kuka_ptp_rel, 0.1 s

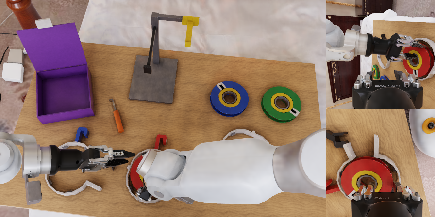R joints 53 79 -102 112 -62 31 -14, 352 57 126, 10 24 -97, -95 30 -2, 43. L joints -38 -2 87 -123 24 -32 4, 380 97 285, 31 -85 -43, -11 41 -90, 53. Camera 151 -32 1072, 44 7 -90, 17 -99 0

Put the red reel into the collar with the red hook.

R: PTP_REL {A1 -0.33, A2 0.17, A3 -0.09, A4 -0.23, A5 -0.19, A6 -0.21, A7 -0.09}
R: GRIP(0.0)
L: GRIP(54.4)
